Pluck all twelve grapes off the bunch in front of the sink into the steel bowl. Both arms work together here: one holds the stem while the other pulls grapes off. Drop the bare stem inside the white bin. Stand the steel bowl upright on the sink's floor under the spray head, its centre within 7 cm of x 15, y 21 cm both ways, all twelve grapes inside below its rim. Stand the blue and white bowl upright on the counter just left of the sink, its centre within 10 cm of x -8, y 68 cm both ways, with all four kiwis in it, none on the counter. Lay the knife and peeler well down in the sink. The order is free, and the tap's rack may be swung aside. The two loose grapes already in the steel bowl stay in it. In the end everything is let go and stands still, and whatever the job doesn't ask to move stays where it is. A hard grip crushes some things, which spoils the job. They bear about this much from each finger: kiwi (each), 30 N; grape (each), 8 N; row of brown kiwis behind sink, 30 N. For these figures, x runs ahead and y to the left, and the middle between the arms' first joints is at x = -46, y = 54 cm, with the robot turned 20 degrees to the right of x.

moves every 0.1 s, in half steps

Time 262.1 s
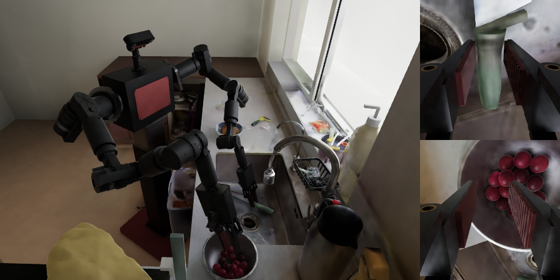C535 R520676356527594479422534553031e438639401 L561754469529594481554500584028e536632558

L500518500
L500520500
L498514501
L498512501
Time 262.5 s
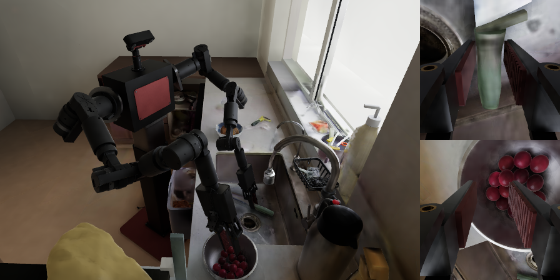C535 R520676356527594479422534553031e438639401 L561756468529594481554501584028e535635558

L500514500
L500510500
L498504501500500500514
L498502501500500500514
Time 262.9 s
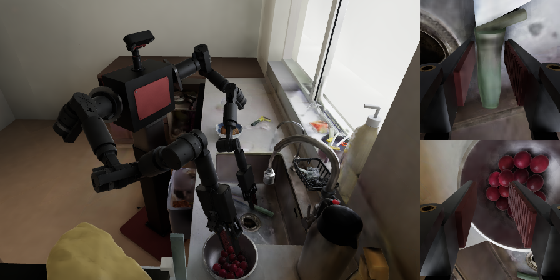C535 R520676356527594479422534553031e438639401 L561758468529594481554501584033e534636558

L500502500500500500512
hold
hold
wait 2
L500488500500500500505
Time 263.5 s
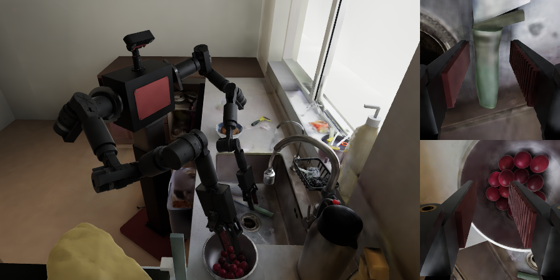C535 R520676356527594479422534553031e438639401 L561758469529594481554501584040e534636558

L500476500500500500505
L500480500
L502478499
L500474500
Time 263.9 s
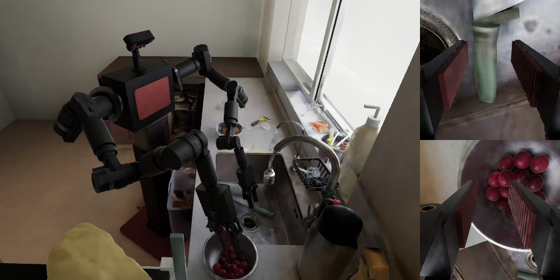C535 R520676356527594479422534553031e438639401 L561754469529594481554501584043e536633558

L502478499
L503490501
hold
hold
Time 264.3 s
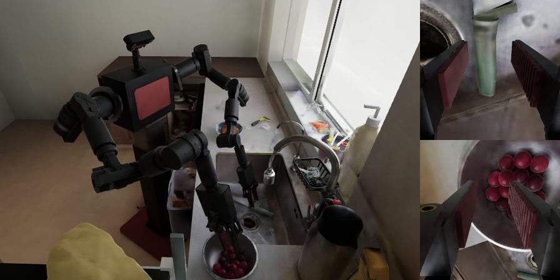C535 R520676356527594479422534553031e438639401 L561752469529594481554501584043e538630559

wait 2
L501494509502494503500e508496504
L505472535502482511500e534478518
L510438564502466518500e570454542
L513396583501456523500e591436566
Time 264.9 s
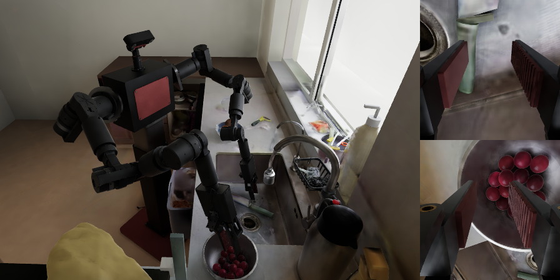C535 R520676356527594479422534553031e438639401 L562744479523597487538503593043e546625565

L510356590500452524500e601426588
L512328591496452522500e598424605
L515316589491458516500e587428613
L519324584490466510500e568440611
